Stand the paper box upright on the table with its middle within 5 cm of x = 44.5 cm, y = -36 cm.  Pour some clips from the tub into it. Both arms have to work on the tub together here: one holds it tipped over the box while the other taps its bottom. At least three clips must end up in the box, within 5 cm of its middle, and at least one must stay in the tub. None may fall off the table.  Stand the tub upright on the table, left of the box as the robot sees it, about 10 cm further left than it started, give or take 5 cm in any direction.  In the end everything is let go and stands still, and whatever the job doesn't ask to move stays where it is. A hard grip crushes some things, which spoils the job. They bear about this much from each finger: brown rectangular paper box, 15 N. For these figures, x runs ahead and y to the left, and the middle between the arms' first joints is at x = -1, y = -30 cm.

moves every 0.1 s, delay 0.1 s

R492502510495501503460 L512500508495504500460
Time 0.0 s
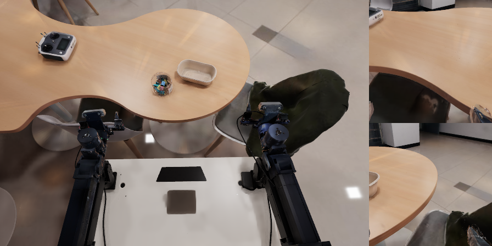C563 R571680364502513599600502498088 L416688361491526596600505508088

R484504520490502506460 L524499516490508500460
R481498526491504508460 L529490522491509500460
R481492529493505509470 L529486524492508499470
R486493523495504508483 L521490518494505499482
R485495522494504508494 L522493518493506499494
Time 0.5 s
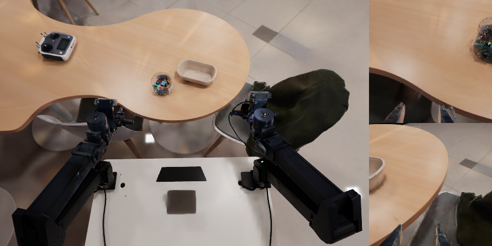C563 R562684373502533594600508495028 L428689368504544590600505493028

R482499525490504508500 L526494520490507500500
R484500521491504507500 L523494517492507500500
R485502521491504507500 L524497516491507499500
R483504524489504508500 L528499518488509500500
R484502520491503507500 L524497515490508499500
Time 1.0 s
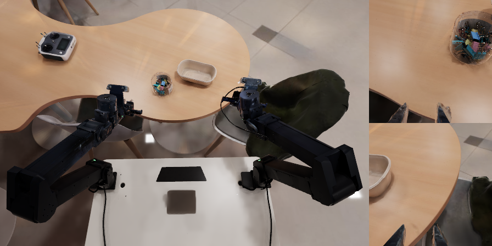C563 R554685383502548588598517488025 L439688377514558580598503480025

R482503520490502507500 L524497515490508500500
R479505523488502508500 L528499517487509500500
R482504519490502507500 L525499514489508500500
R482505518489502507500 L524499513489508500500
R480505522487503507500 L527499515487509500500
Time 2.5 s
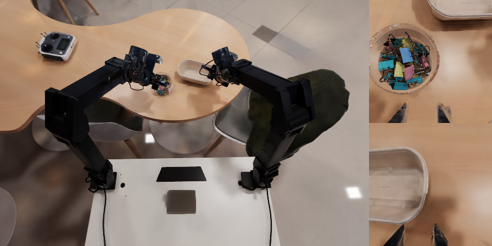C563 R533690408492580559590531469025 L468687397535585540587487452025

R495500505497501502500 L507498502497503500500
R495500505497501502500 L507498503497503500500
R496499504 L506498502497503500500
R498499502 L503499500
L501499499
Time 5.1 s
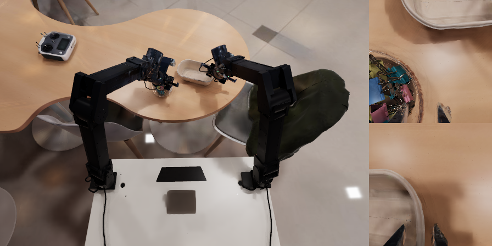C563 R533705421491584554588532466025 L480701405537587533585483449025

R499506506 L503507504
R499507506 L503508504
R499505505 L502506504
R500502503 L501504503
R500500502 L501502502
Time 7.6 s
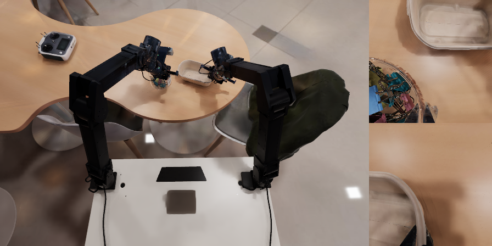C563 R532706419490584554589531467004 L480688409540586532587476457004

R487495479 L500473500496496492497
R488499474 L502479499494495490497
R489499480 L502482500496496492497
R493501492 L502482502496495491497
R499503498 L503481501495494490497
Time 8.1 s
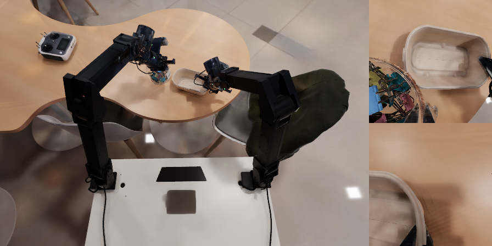C563 R526707407490584554589531468004 L479679410546583530587464466004

R500502499501501500521 L502480502495494490497
R500501499500501500521 L502482501497495491497
R501488493500501500512 L502487499498498494497
R501479487 L502490499500500496497
R501475485 L502490499
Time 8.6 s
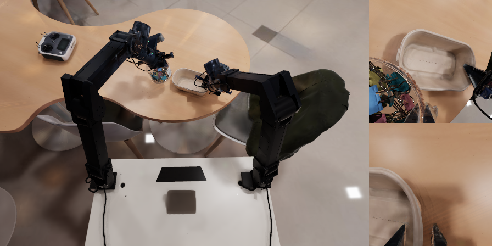C563 R526706406490584554589532468024 L479676410552581528585454476004

R501485491 L502490500
R502490491 L502490500
R502489491 L502490500
R501486492 L501491500
R501488494 L500493500
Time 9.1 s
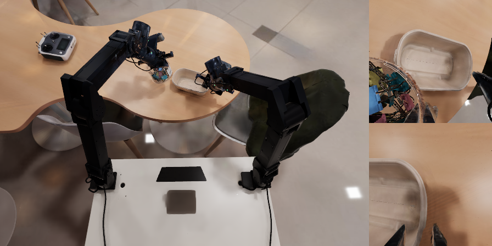C563 R527699401490583554589532468024 L480675410553580528584452475004

R502490494 L500495499
R501491495 L500498499
R501491495
R501491495
R501492495
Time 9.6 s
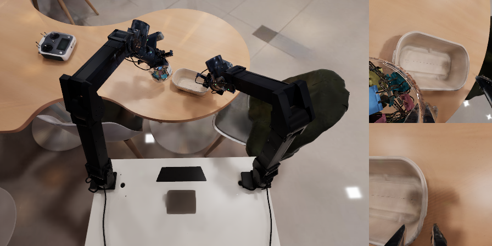C563 R527695399490583554589532468024 L480674410554579529584452475004

R501495497
R500497499
R500498499
R500497499
R500497499
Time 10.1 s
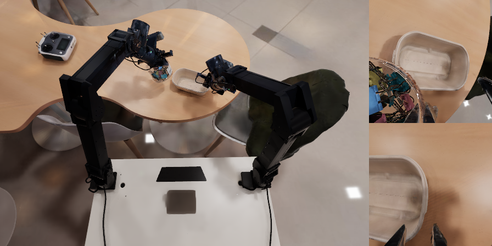C563 R527694398490583554589532468024 L480673410554579529584452475004

R501497500
hold
hold
hold
R502498500501499501476 L512496499496499494497
R504496500502498503476 L524492498493499487497
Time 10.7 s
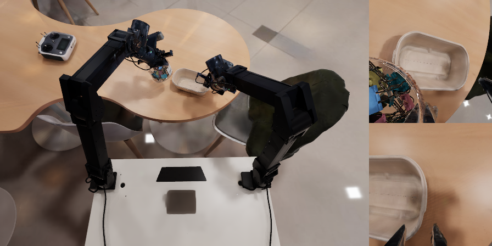C563 R528693398490583555589532467017 L480673410555579529584451475004

R507494501504495505489 L535492498491499483497
R508493501505493507500 L541495498490498482497
R505494501505494506500 L532496500493498487497
R504494501505493507500 L531495501494498487497
R505493500505492508500 L535497501493498487497
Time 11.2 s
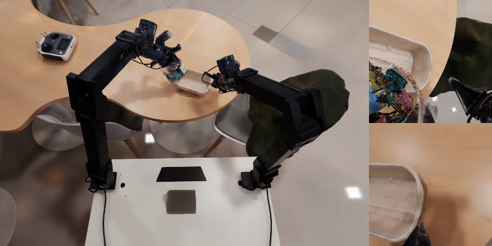C563 R532691398482579559587540473000 L494669409571567522571431484004

R506492501505493507500 L535498501493499487497
R505492501506493507500 L537498499493499486497
R506492500506492507500 L539496499493498485497
R505492500505493507500 L534498501494498486497
R505491501506492507500 L535502500493499485497
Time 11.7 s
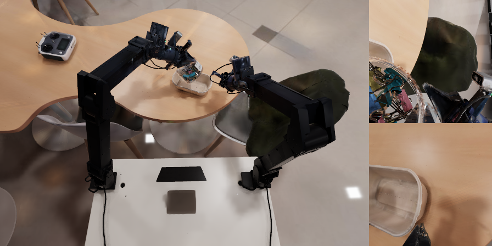C563 R537687398469572562584551482000 L510667409583553519555417493004

R506491501507491509500 L539502500492499483497
R504493501506493507500 L528502501494499487497
R498493503506492507500 L524502502494498486497
R495492504507491509500 L525503502493498483497
R493493507509490510500 L517506505492498480497
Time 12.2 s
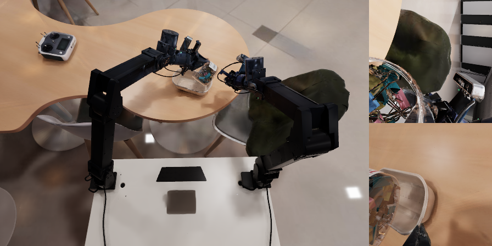C563 R540684399456563564579562494000 L524669409592535517535406503004

R489495508509490510500 L505507505491499479497
R488495509508490510500 L494504507492499478497
R488494509508490510500 L488504510492498478497
R490495506507492508500 L486503510492498478497
R492496503505494506500 L486502508492499478497
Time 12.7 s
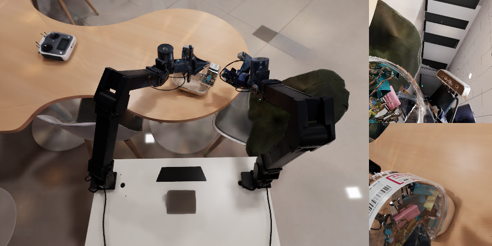C563 R537682403441548565569572509000 L523674412598507517504402518004

R481496508503496504500 L488498507492499483497
R470496512501497503500 L490496506490499487497
R468495513 L493495506491499490497
R481494511 L495500508486499494497
R486494506501497501500 L500501506482500497497
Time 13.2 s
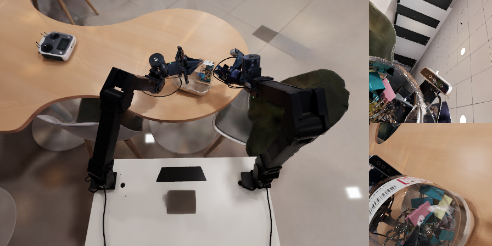C563 R529681408438545565566574512000 L517674416597488520482407531004

R502490499501496501500 L504500504479502500497
R515488493501496502500 L505500503478503502497
R499491499502496502500 L505498504478502504497
R477499509 L503496508479500505497
R476502508 L502499509479500506497
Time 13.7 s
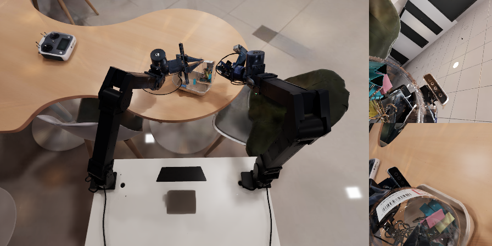C563 R531678410438544565566574513000 L518674418598497520485421560004

R486498503500497501500 L504499506479501506497
R505493496500496502500 L508498501479502505497
R518491492500495502500 L508499499479503505497
R515493492501496501500 L506500498486502503497
R492501500501497500500 L502504501485501504497
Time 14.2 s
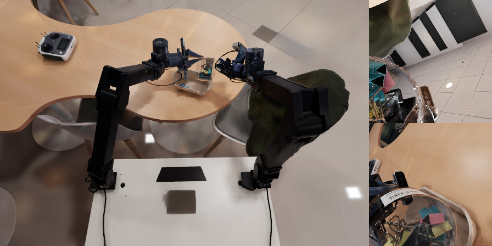C563 R533676411438544565565575512000 L519675421598512518492443582004

R471507505500496500500 L501504504483500505497
R475505507 L501504503487500503497
R486501503501497502500 L503508500485501503497
R491500500501496502500 L508508497482503504497
R495492497501495502500 L508504495486504504497
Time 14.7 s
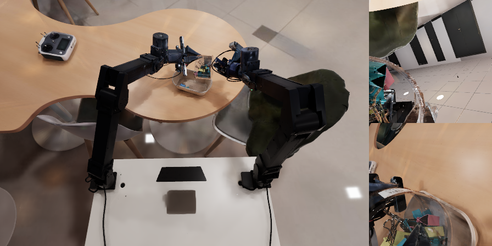C563 R529678414440545566567573511000 L517676425596521517493461592004

R498486495501495502500 L507500493493504503497
R500484494501495502500 L507499492498503502497
R502485495501496502500 L506501494499502502497
R502488496501496501500 L504500497499501502497
R502491497501497501500 L502498500500500502497
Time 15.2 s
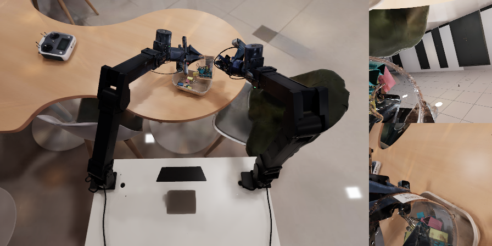C563 R531673413438544565565575512000 L519675423596527511497469595004

R501492497501497500500
R501491497501497500500 L500501501500500502497
R502491497501497501500 L500500501500500502497
R501492498 L501500501
R499495498 L501503501
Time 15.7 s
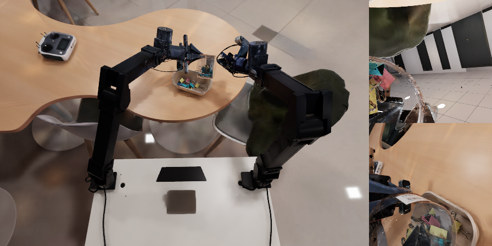C563 R533670412437544564565575512000 L520674422595528511499469595004

R498497498 L501503501
R498497499 L501503501
R498498499 L501503501
R497497499 L500503501
R498498499 L500503500
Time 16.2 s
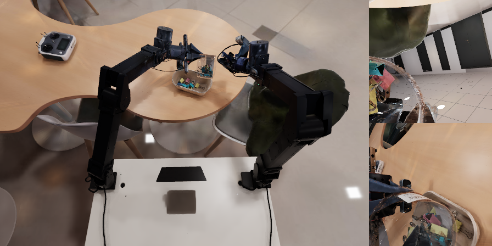C563 R533669412436544564565575513000 L519673423595529511499469595004

L500503500
L500502500
hold
hold
hold
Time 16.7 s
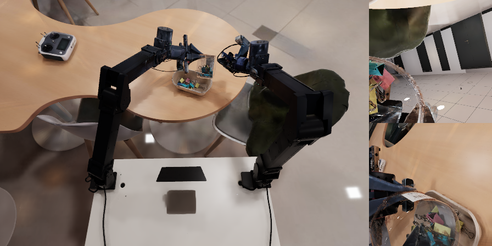C563 R532669412436543563564575514000 L520674423595529511499469595004

hold
R507491497 L498503499503500505497
R514483494 L496505499506501508497
R519475491500500500540 L493506499509501511497
R521474490499500499540 L491505498511502513497
R517478490498499499540 L491504497510502512497
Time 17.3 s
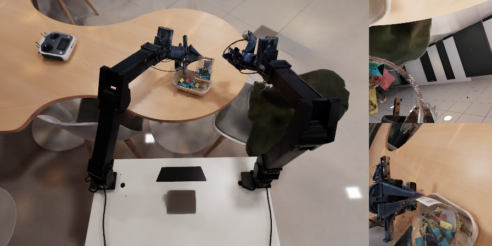C563 R538661410436542564564575515021 L518677423591539512503463593004

R516482490498499500540 L487497496512503513497
R516483490498499500540 L482493496515504515497
R510490493498500500527 L477487496516506516497
R502497496498500500511 L475484496516506517497
R498503498 L471486496515506517497
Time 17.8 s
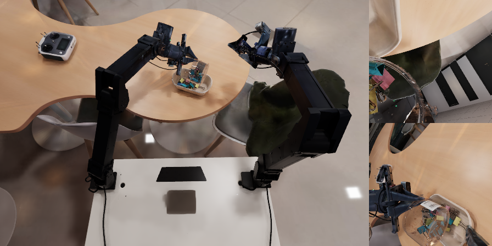C563 R545652407436542565565575516085 L511678421581557516520449584004

R499503499 L469488495515507517497
R499502499 L467490495515507517497
R499502499 L466492495515508517497
L465493495515508517497
L463497495515509517497
